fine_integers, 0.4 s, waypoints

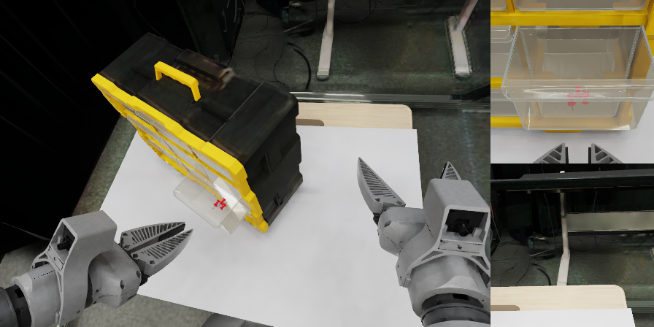R 514 -226 192, 90 1 -43, 0 -100 -2, 119. L 367 138 174, 60 -34 -72, -49 -87 0, 14. Base. Camera 258 -96 640, 47 26 -85, 17 -96 -20
51375,-22592,19182,-26403,151,-16687,11920,36713,13750,17394,26664,-6986,10696,1419,0,0,0

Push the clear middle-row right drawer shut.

51362,-22595,19170,-26406,151,-16684,11920,38996,12824,17231,26709,-7067,10766,1355,-9,15,-6
